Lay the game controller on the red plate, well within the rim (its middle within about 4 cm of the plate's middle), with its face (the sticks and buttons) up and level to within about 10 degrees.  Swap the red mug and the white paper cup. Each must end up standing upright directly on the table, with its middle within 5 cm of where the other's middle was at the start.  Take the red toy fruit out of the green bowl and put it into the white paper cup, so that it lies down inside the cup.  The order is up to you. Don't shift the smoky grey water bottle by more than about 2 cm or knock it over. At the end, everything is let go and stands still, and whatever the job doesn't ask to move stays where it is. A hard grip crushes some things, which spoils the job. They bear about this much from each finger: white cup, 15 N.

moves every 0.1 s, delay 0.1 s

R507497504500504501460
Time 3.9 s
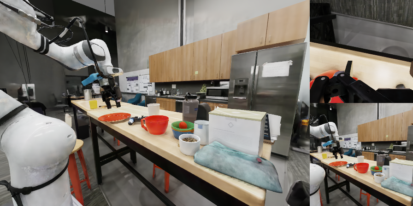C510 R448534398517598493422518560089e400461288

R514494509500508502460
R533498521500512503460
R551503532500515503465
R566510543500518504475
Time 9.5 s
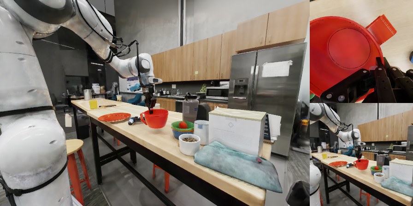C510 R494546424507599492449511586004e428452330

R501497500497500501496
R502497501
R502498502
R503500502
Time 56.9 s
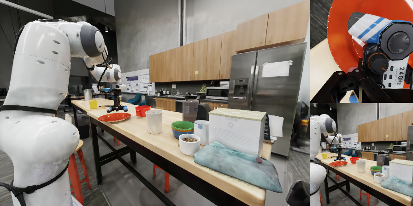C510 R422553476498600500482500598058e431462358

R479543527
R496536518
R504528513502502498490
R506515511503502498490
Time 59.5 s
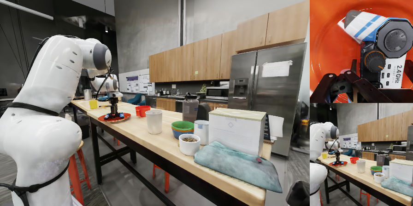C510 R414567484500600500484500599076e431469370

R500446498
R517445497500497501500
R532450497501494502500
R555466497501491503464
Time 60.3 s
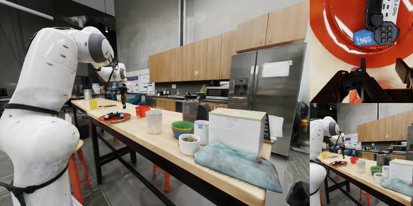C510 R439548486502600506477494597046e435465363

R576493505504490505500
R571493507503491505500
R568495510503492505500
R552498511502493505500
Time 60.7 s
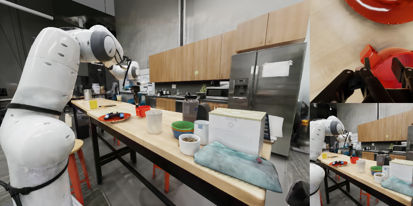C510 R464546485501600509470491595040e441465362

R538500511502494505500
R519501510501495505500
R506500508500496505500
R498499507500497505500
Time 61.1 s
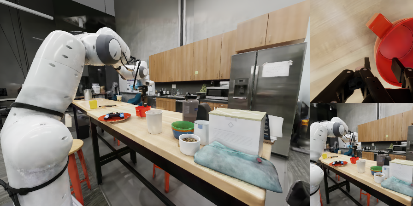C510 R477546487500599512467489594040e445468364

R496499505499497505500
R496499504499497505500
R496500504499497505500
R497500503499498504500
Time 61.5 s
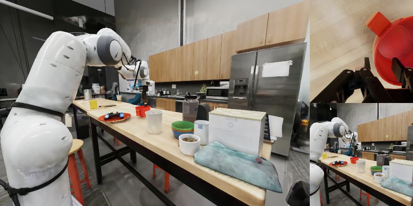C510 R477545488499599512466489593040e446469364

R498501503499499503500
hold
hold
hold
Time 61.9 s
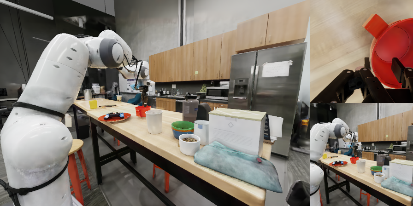C510 R476546489495599511465488593040e447470366

R501499498
R500499498
R500499498
R499499498
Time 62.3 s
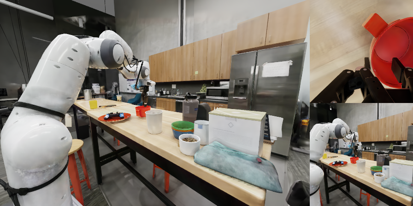C510 R477546489495599511465488593040e447470366

R499499498
R499499498
R500499498
R501505494
R502511490
R502520491
R501527493
R500527497
R500526500
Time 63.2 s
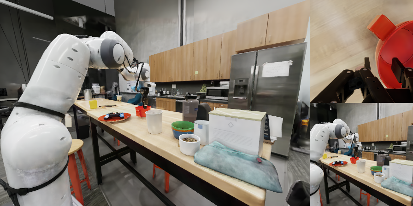C510 R477550487494599509466490593040e448470366

R501518502503499498500
R502511503503500498500
R503507503503500498500
R503504502
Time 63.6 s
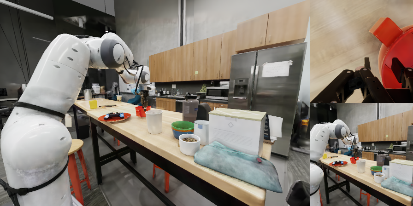C510 R476555486494599509465489593040e448470366

R503504502502500499460
R503504502502500499460
R503503501501500499463
R502502500501500499473
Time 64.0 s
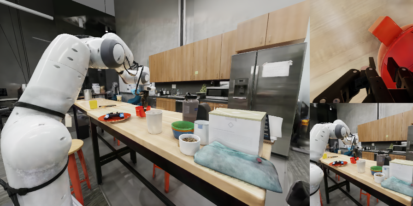C510 R476555487495599510465488593021e448470366

R501501500501500499484
R500500499500500499495
R500500498
R500500498
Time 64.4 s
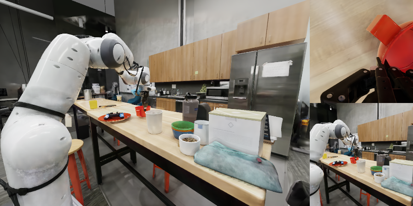C510 R477556488495599512465487593003e448470366

R500500498
R500500498
R500500498
R500500498
R500500498
R500492498
R500484498
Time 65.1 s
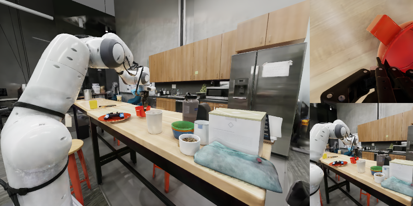C510 R477556487496599511465488593003e448470366

R500477498
R499472499
R499476501
R499482503
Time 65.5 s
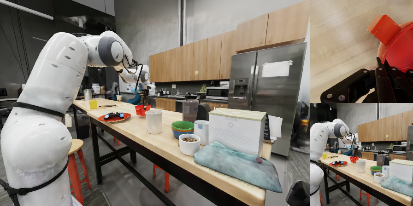C510 R477552486496599511465489593003e447469365

R499488505
R500492506
R500494506
R500497506
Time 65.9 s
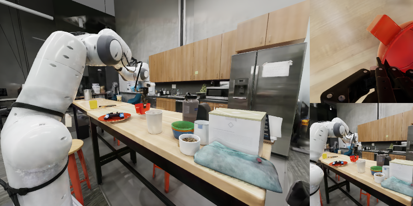C510 R477549486497599511465489593003e446468364

R500500505
R499503505
R499503504
R499503503
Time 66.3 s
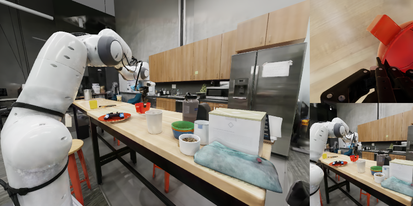C510 R477548487496599511465489593003e446469364

hold
hold
R499498499
R499498499
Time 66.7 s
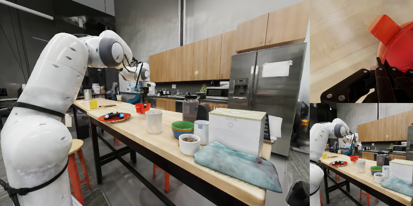C510 R477549487496599511465489593003e447470365

R499499499
R499499498
R500499498
R500499498
R500499498
R500499498
R507495491
R513490484
R530491466
R544495450
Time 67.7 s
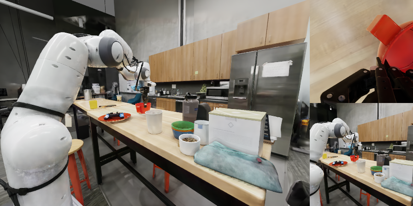C510 R479547486495599511467488593003e447469364

R555502435
R560506427
R549516436
R536524449502498498497
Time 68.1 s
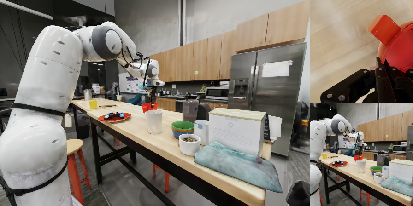C510 R496547471494599509467489594003e449465357

R518528469502497498497
R505527484502497498497
R499518493502497498497
R499509497502498497497
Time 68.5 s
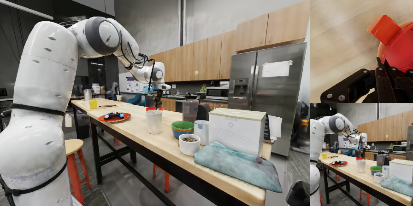C510 R503554462493599509467489594003e449463353

R500503498503498497497
R500502498503498497497
R500502498502498498529
R500502498502498498529
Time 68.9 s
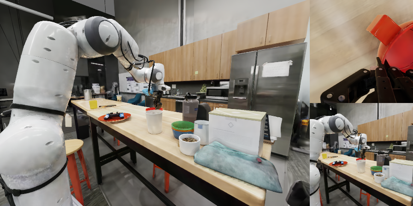C510 R503555461494599509467489594004e449463353

R500501498502498498527
R500501497501499499517
R500501497500499499507
R501501498
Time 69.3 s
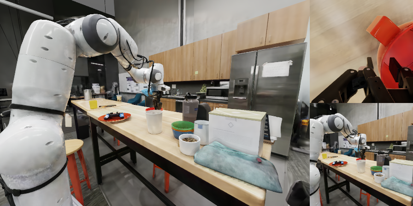C510 R502555461495599511465488593032e448462352

hold
hold
hold
hold
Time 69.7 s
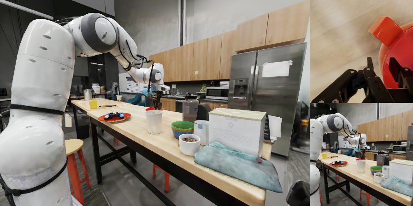C510 R502556461496599511465488593032e448462352

hold
hold
hold
hold
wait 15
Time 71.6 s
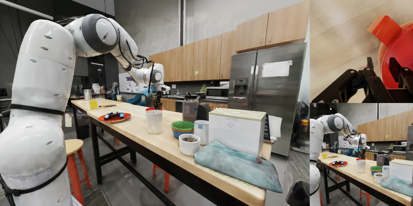C510 R503556461496599511465488593032e448462352

hold
R499491499
R500482499
R499466499
R499453497
R498443496
R496437494
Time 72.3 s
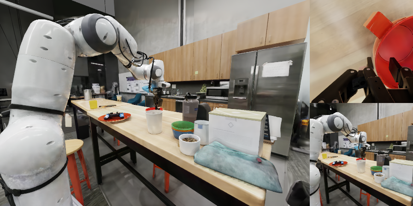C510 R504548462496599512464488593032e448462352

R496446494499501500540
R495458494499501501540
R495476495499501501540
R495489496499502501540
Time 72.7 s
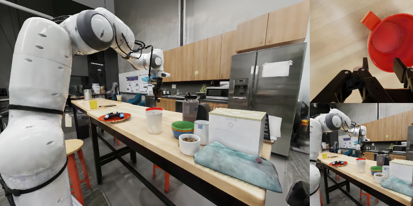C510 R504532462496599512464488592050e446461350

R495496496499502501534
R495498496499502501524
R496498496499501501514
R496498495
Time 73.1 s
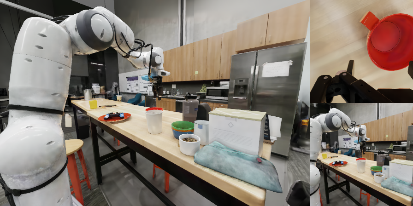C510 R504531462496599511464488592087e446461350

R496498496
R497497497
R497497498
R498497498
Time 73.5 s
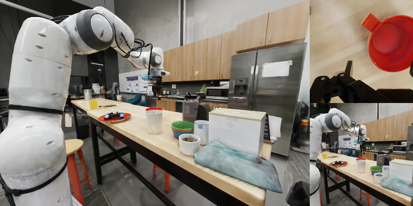C510 R503531461496599511465489593089e446461350

R499499499
hold
hold
hold
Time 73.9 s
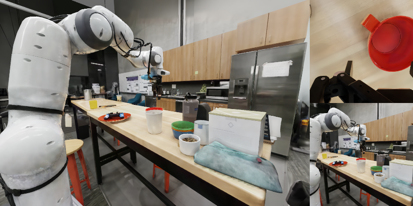C510 R503530461496599511465489593089e446460350

hold
hold
hold
hold
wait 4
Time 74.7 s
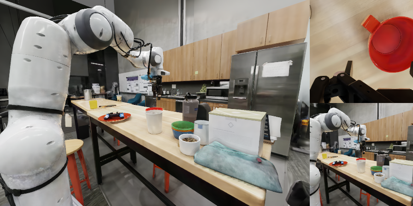C510 R503531461496599510465489593089e446460350

hold
hold
hold
hold
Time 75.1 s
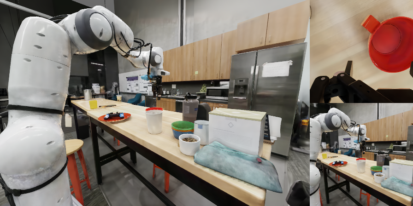C510 R503531461496599510465489593089e446460350

hold
hold
hold
hold
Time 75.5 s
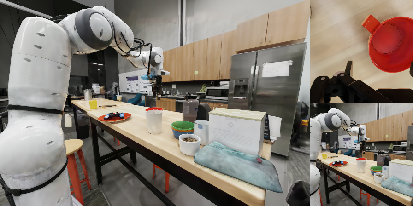C510 R503531461496599510465489593089e446460350

hold
hold
hold
hold
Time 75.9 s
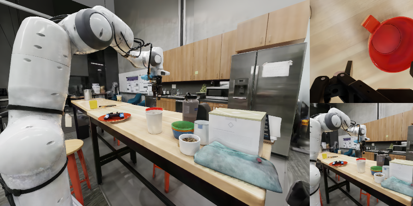C510 R503531461496599510465489593089e446460350

done
